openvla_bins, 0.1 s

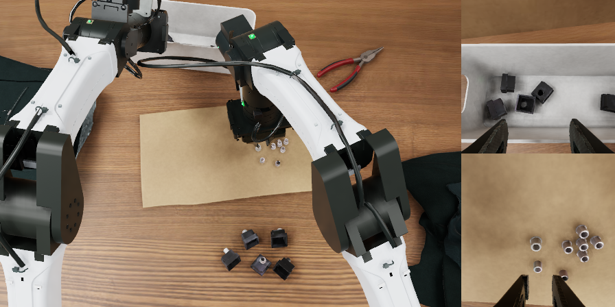R 53 -24 951, 5 47 88, 98 -20 5, 20. L -144 -223 965, 11 -31 94, 99 12 -8, 44. Camera 910, -2 -42 -91

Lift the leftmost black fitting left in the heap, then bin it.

128 124 118 126 120 136 65 132 138 122 124 128 125 123
